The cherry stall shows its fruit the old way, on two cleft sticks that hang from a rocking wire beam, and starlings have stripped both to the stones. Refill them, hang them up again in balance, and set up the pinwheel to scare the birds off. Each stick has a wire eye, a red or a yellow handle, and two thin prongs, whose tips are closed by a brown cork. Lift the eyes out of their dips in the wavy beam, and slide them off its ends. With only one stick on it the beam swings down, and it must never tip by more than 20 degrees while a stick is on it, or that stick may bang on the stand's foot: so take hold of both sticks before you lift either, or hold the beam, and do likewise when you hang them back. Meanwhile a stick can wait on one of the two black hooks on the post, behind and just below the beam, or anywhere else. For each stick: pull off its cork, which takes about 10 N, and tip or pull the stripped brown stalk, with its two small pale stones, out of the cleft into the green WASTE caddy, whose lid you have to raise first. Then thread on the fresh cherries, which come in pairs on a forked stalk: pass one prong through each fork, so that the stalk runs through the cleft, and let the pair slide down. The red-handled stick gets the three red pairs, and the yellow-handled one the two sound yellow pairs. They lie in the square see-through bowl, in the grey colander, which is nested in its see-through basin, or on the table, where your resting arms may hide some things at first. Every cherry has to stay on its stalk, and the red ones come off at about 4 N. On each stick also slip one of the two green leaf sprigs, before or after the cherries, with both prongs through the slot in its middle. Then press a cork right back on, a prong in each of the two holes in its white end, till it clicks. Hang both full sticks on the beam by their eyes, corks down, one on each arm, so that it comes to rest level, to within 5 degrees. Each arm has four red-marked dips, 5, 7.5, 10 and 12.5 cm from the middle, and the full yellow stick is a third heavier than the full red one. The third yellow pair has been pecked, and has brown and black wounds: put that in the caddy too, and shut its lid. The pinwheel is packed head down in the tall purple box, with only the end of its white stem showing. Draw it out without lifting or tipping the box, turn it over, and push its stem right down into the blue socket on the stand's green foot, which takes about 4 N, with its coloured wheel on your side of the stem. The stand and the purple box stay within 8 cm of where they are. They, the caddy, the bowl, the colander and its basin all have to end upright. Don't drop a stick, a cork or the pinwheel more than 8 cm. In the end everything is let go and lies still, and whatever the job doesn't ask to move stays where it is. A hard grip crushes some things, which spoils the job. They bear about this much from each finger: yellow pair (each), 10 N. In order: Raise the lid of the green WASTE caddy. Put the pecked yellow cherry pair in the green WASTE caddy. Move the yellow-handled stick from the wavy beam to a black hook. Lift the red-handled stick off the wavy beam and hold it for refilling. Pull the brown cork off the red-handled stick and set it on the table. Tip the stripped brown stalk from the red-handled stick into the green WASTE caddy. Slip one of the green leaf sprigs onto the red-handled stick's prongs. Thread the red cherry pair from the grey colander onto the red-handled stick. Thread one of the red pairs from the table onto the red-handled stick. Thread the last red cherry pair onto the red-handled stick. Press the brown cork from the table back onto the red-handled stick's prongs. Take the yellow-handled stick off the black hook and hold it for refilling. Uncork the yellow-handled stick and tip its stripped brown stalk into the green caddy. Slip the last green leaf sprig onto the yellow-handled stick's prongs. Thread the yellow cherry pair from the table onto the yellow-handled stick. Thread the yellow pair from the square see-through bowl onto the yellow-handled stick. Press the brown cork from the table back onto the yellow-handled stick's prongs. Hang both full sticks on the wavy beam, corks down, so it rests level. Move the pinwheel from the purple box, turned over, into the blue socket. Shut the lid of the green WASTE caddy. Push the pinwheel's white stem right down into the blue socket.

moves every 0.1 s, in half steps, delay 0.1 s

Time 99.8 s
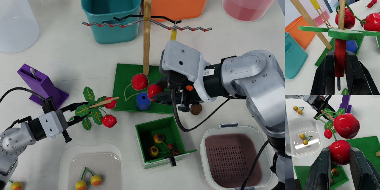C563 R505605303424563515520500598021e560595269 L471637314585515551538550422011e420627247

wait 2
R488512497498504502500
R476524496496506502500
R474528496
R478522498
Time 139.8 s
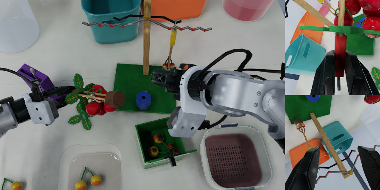C563 R515610319460570559410457489050e563586260 L463630321577533554513576436011e419619252

R530522545550494482500 L494492524524500540490
R532522545550496484500 L492492523522498540490
R532520545550496484500 L492492521522498540490
R530518545550494482500 L494490522524498540490
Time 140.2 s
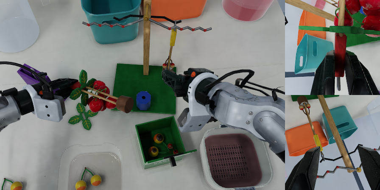C563 R521616326463556574408469478050e566590258 L464629325569542559492585448012e420615255

R530516545552494483500 L494490524524498540490
R530516545552494483496 L494490524524498542490
R530514545552494485500 L494490524524498542490
R524512548552496485500 L494492522524498540490
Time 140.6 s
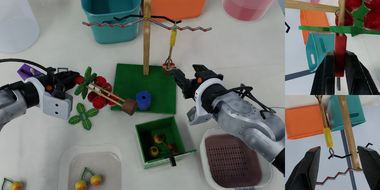C563 R527621333466538586406484470047e567595258 L464628328559549564470587461012e420612257

R521510552552498485500 L492492521524498540490
R491502557541510486500 L494492520523498538490
R466492561531522489500 L494492520523498538490
R466486547519522494500e465530551 L495494516518498528490
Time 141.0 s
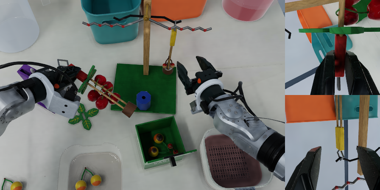C563 R525625343472522593404498471047e565600264 L464627331548552571450582473011e421610258

R490484525512514497500e484520521 L497494516518498528490
R503476510510506499500 L498492518521498532490
R496476504508500501500 L500490518525498538490
R494482501 L498492518527498539490
